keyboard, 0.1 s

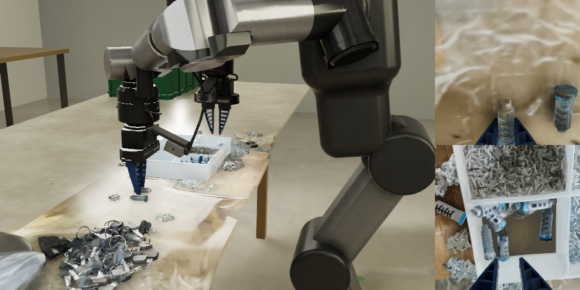R -3 328 1316, -1 100 0, -96 -1 29, 17. L -175 388 1024, 1 100 0, -25 0 -97, 12. Camera 401, 0 27 96, 100 0 0

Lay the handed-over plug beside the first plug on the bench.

R> d1 f4 l1 x1 L> z14
